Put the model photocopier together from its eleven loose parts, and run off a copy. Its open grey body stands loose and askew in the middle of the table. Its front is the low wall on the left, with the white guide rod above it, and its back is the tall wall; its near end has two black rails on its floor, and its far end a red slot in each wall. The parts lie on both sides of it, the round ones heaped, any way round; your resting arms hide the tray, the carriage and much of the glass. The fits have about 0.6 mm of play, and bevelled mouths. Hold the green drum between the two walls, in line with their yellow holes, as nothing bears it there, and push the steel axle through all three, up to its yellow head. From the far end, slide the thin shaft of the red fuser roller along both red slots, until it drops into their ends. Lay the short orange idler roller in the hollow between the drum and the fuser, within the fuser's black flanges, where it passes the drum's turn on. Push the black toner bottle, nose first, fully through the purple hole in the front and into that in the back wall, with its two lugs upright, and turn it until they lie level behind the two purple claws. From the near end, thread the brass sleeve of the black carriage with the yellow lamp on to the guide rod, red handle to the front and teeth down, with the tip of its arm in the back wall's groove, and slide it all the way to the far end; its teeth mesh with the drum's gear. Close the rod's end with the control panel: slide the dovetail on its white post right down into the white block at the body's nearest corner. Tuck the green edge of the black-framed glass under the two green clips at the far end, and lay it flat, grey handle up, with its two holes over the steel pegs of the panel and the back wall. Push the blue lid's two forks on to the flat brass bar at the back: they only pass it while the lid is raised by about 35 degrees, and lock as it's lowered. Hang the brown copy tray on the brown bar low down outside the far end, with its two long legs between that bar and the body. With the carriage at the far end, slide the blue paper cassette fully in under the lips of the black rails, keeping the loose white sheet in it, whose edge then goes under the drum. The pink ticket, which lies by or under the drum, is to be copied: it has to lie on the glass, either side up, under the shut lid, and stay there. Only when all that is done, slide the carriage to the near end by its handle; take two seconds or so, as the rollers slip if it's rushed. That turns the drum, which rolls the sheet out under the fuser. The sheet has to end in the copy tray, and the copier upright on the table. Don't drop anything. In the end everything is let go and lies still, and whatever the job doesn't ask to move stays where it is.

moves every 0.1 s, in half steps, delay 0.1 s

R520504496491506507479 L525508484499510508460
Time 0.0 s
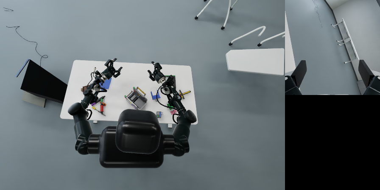C572 R517756400447515583531412536089e576740288 L459751404565501576461415535088e401729297

R541508491483512513479 L552514470497518516460
R545510490485512511487 L552512470499518516460
R543518486483512509500 L550512470499518516477
R545524482479514510500 L553516466497522518489
R539524485481512510500 L550510470497520516500
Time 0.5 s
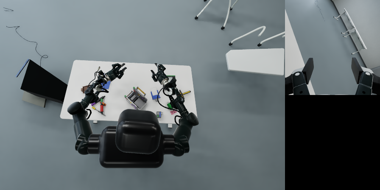C572 R526759398453522586543421544068e580741284 L471755397574512566478412541035e401727298

R538530479479512510500 L548510468499520518500
R544538472475514510500 L551516460498522522500
R534530477482510505500 L538512471499516516500
R534532473482510503500 L528510470499516516500
R539542465474514506500 L529518458498520522500
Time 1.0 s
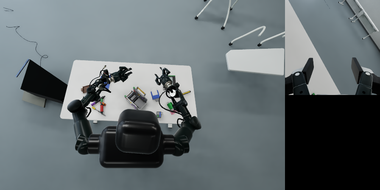C572 R535767392461535585554434552068e584742278 L482759388582526552500411545034e401723300

R534536471478512506500 L521510466499516518500
R529532467480510504500 L517510468499514516500
R535538459476512504500 L519516460498518522500
R531534463480510504500 L517512464497516518500
R531534461480510504500 L509510469499514518500
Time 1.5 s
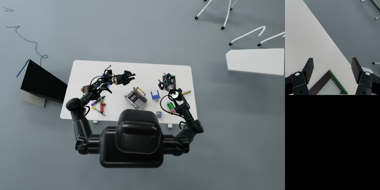C572 R544776383468551580563448558068e587743273 L488764378583542538523414545034e401719302

R534538453474512504500 L503516464500516522500
R531534457478510502500 L501512468500514520500
R529530458480510502500 L494512470500514520500
R530534447476512504500 L489514465498516522500
R528532452478510504500 L489512469498514520500
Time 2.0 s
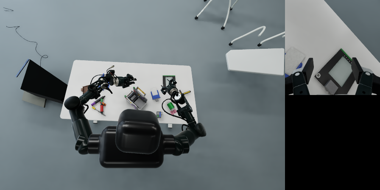C572 R551785372473565571570463561068e591742267 L489768369578557526544421542034e400714303

R528532450478510502500 L487512469500512520500
R529532443476512502500e524484480 L483514467500514522500e497456510
R525530444478510502500e545452490 L481514469500514522500e501450512
R531530443480510498500 L472510476500512522500
R535528443480510496500 L466514475498512522500
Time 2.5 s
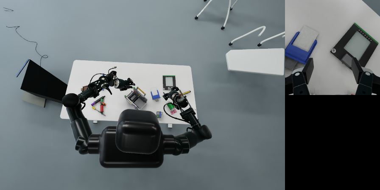C572 R557794358477578558577479560068e597736263 L485772360568572516564432537034e399706305

R534526445480508498500 L464514475500512522500
R530524445480508500500 L464516477500512522500e502454506
R525524440478510500500e524448502 L460516477500512522500e507448507
R525526438478510498500e520450502 L456514480500512524500
R519510468490506497500 L475506488499506514500
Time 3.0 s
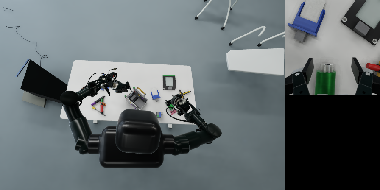C572 R563801341480588542583492555068e605724263 L475777353553585508580447530034e400697306

R515512467488506499500 L473510488499506514500
R516522447480508502500 L457518484500508520500e508460503
R523526436478510500500 L448520480500510522500e512454503
R515514465488506499500 L469506492501508514500
R507502491 L465510493499506514500
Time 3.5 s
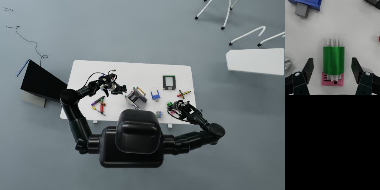C572 R567806329483594530587500550068e607717262 L466781349539592504589461525034e401690307

R502498502e503480512 L443522489500508522500
Re503476516 L437526485500508524500e514468503
R505496508 L437526485498508524500e520464504
R502498506 L435524489500510526500
L437524489500508524500
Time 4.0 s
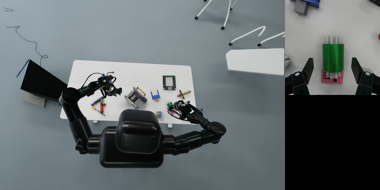C572 R567806329483594529587500550068e608714264 L451787346521598501596479519034e404685307

Re501474516 L437526487498506522500
Re502470520 L435528491500506522500e525482506
R507492509 L433528491500506522500e533482509
L458514497499504516500
R500502496 L460516497499504516500
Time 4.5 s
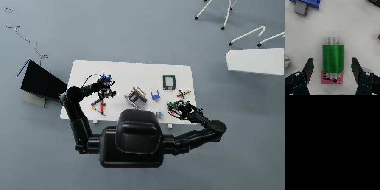C572 R567806329483594530587500550068e608712266 L435794343501600500599499514034e408683308

R500502496 L444524497500504520500
Re499476516 L435528493500504520500e529500510
Re499476516 L455520496499502514500e535492509
R503494508 L466512501501504512500
L468512503501504512500
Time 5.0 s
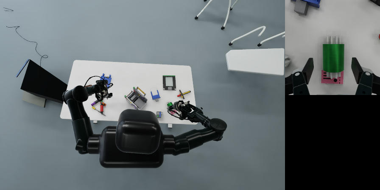C572 R567806329483594530587500550068e608709268 L422799342487599499598513511034e413683310

R500504494 L468514497499502510500
R500504496 L474512496499500508500e529500508
Re497480514 L478510498501500508500e533498507
Re497480514 L482504505501504508500
R505494508 L486506501
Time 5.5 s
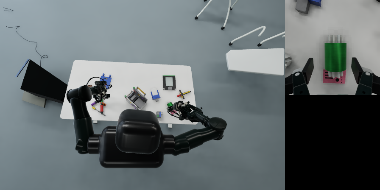C572 R567807328483594529587501550068e607708269 L415802342479598499597521510034e417684311

L486506499500502504500
R502504496 L486506497500500506500e522500504
R502502496 L486506497e526502504
L492502503
Re499486510 L496500502
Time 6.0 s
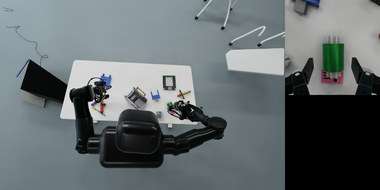C572 R567806329483594529587500550068e607707270 L412803341475597499596525509034e420684312

Re497488510
R500498504
hold
hold
hold
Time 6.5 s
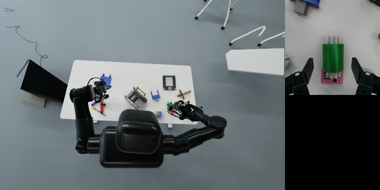C572 R567806329483594529587500550068e607705271 L411803341475597499596525509034e420684312

hold
hold
hold
L500520502496500502500
L498534502492498501500
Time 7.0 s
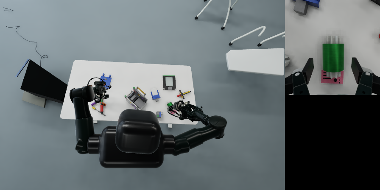C572 R567806329483594529587500550068e607705271 L411804342475597499596525509034e421685312

L500538496492498501500
L500532498494498500500
L502526496
L500520496
L500518496496500498500
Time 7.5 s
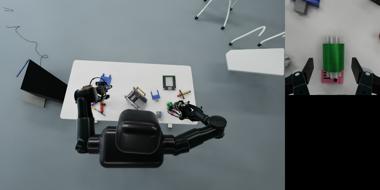C572 R567807329483594529587500550068e607705271 L411811342474596495596526509034e422693313

L500512500
L500512500
L502514498
L502518496
L500512498
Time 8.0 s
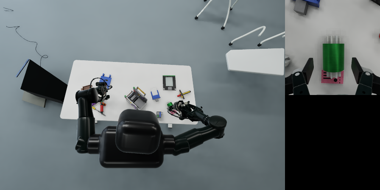C572 R567807329483594529587500550068e607705271 L411814342475597493596526509034e422696313

L500504498500498500466
L502502498500498500466
L502502498500500500480
L502500498500500500483
L502500498500500500483
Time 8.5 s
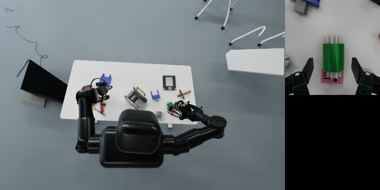C572 R567807329483594529587500550068e607705271 L411815342475597494596526509017e422697313

L500502498500500500483
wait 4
L502474500
L504448502500498498490
L520434518507484491490
L534438525513472487490
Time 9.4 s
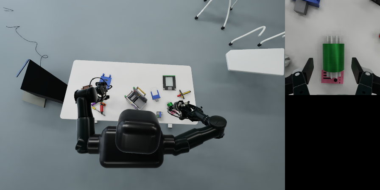C572 R567807329483594529587500550068e607705271 L412810341477597493596524512017e422692313

L540446529513470487490
L542450527513470485490
L542452527515470485490
L538452527513470487490e511456491
L536452527511468487490e517460491
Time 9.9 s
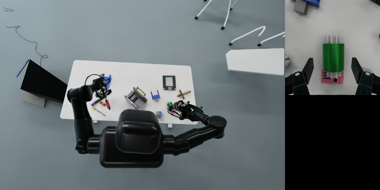C572 R567807329483594529587500550068e607705271 L423797346492600499591508540017e419681311

L531452530511470489490
L528454526511468489490
L526452528511466489490
L526454526509468487490e509468489
L526456526507468487490e515470489
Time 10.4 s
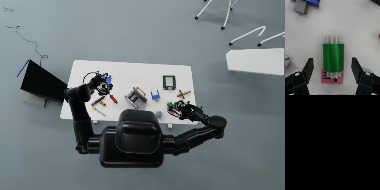C572 R567807329483594529587500550068e607705271 L432787352502600506575494566017e419673309

L520462522507468491490
L518468521505466492490
L517474517503466492490
L516478519503464492490
L515482517503464490490
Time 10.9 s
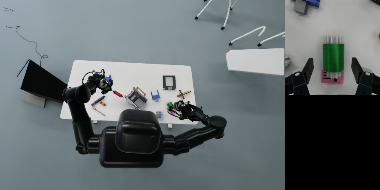C572 R567807329483594529587500550068e607705271 L437779356508599512549486586017e421669307

L515484517503466490490e512492497
L515496513501466492490e516498501
L511506509500466494490
L512516503497466492490
L512524501495466492490
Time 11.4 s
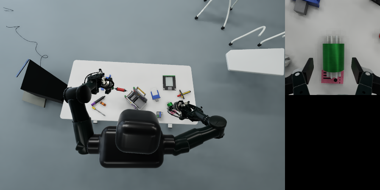C572 R567807329483594529587500550068e607705271 L441779358512598515517483597017e421669307

L512526499493466493490
L514526499493466493490
L514526495493466493490
L515528491491466493490
L517528489489468491490
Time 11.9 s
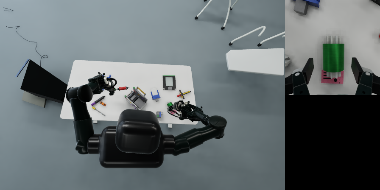C572 R567807329483594529587500550068e607705271 L444786357514598513484490598018e421675309

L519526486489468491490
L519526484487468491490
L521526482487468491490
L525528482485468491490
L528528478483470491490
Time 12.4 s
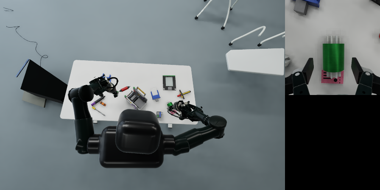C572 R567807329483594529587500550068e607705271 L449793352520598506454504589018e420682311

L528524478485474491490
L525520482487478491490
L519516486489482493490
L510510495494490497490e518506503
L510508495496492498490e522502502
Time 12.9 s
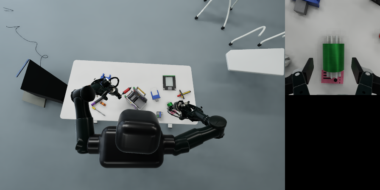C572 R567807329483594529587500550068e607705271 L455799346526596498438518576018e420688313

L510506497496492498490
L510504497496492496490
L510506495496492496490
L512506495496492496490
L510506495494492498490
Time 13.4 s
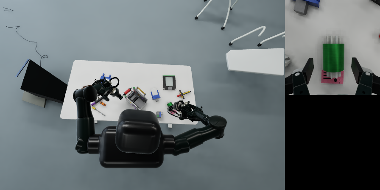C572 R567807329483594529587500550068e607705271 L457800345529596496433523571018e422689313

L508504497496494498490
L506502502
L502500504
L502498506
L502498504
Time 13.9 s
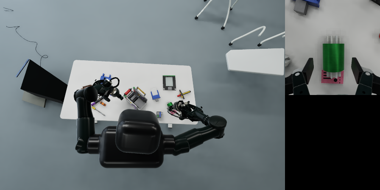C572 R567807329483594529587500550068e607705271 L459802343530595494431526567017e423691313

L502498504
L502498504
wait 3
L508498495
L515496491
L519498484
L519500482
L517500483
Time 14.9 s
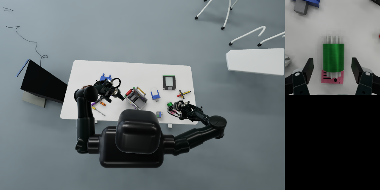C572 R567807329483594529587500550068e607705271 L462801342530595495430526567017e424690313

L515498485
L515498487
L515500487500504500490
L509500491
L509500493
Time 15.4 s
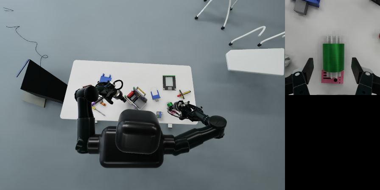C572 R567807329483594529587500550068e607705271 L465801338530595494431526568017e425689313

L509500491
L511500491
L506506496500502500490
L504512498
L504510496
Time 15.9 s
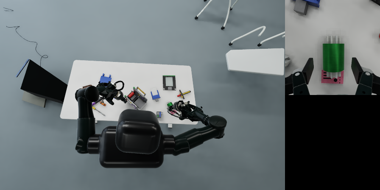C572 R567807329483594529587500550068e607705271 L467802337530595494432525568017e425689313

L502506498
hold
hold
hold
L502502498500502500514
L502502498500500500511
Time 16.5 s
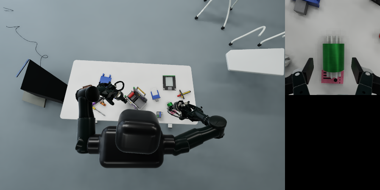C572 R567807329483594529587500550068e607705271 L467803337530595494432526569018e426690313

L500500500498500500508
hold
hold
hold
L488474499
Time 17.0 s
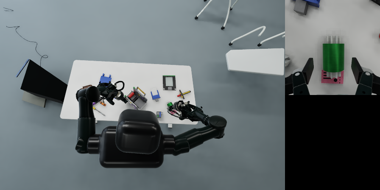C572 R567807329483594529587500550068e607705271 L467803337530595493432526569028e426690313

L478448502500502500500
L456456506504514500506
L440482501506526502506
L433500493506530502500
L431506492506534500500
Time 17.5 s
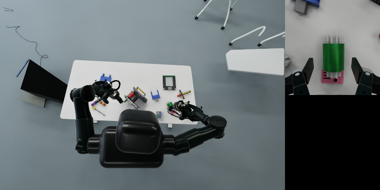C572 R567807329483594529587500550068e607705271 L459797336528596492440524576032e421683312

L429510490504534500500
L429514490504532502500
L429514490506534502500
L427512490506534502500
L427512488506534502500
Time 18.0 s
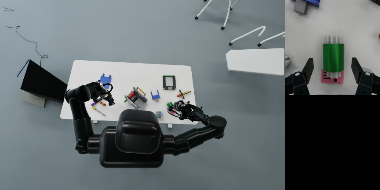C572 R567807329483594529587500550068e607705271 L440800333524596488472518594033e415683311

L427512488506534502500
L427512486506534502500
L427514488506534502500
L427514488506534502500
L427514490508532501500
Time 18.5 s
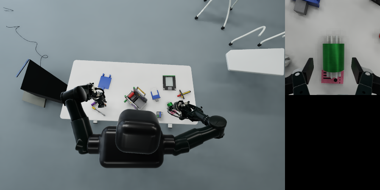C572 R567807329483594529587500550068e607705271 L422803330519597487506512599033e409683309

L427512490508532501500
L425512488508534501500
L431512492508530501500
L441510493506524502500
L451508494506520502500
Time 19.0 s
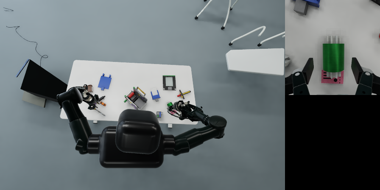C572 R567807329483594529587500550068e607705271 L405806327515598489536505593033e404685307

L470504496504510502500
L476504496502508502500
L476504498502512502500
L474504496502510502500
L478502498502508502500
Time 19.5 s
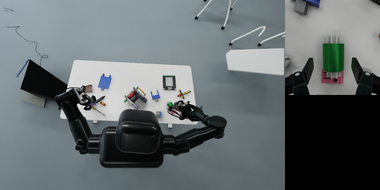C572 R567807329483594529587500550068e607705271 L398808326513599491546502589033e402686307

L480502498502506502500
L480502500502506500500
L480502500502506500500
L480502500502506502500
L486502499
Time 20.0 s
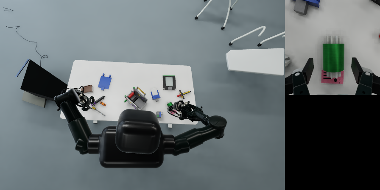C572 R567807329483594529587500550068e607705271 L394809326513599492553500585033e400687306

L492500501
L494498500
L494498500
L494498500
L496500502
hold
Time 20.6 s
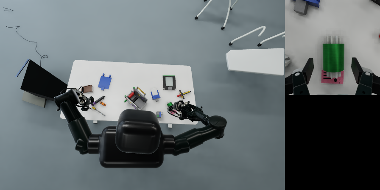C572 R567807329483594529587500550068e607705271 L393809325512599492554500584033e400688306

hold
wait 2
R498518504 L502518500
R498532506 L504532498
R498536500 L506534498
R498530498 L504528500
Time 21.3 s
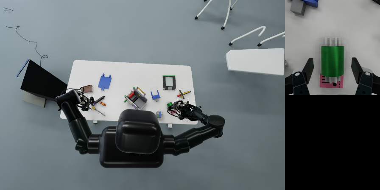C572 R567810330483594530587500550068e606707272 L393812325512599492554501584033e400691306

R498524498 L502524500
R498520500 L502520500
R498518500 L502516500
R500512498 L502510502
R500512498 L502510502
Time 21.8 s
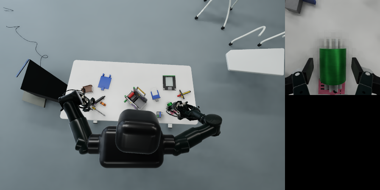C572 R567815331483594530587500550068e605711274 L393817325512599492554501584033e401696307

R500516498e495500510 L502514502
R500518498e493502513 L504516500
R500508504502500500460 L504510500502500500467
R500502502502500500460 L502504502502500500467
R502502498500500500460 L500502500500500500480
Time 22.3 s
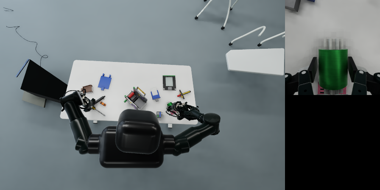C572 R566818331483594530587500550052e604711276 L393820325512599492554500584018e401698307

R500502496498500500460 L500500500500500500485
R500502496498500500460 L500500500500500500485
R500502496500500500460 L500500500500500500485
hold
hold
